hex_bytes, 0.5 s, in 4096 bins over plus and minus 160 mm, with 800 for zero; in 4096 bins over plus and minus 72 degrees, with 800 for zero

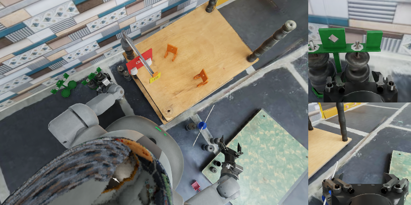R 450 1018 0, 36 57 74, 89 2 -45, 97. L -409 1210 467, -57 58 58, 71 0 70, 66. Camera 1257, 0 98 21, 100 0 0

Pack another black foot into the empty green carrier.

80080080080080080000081181355E7CC7F782F50D
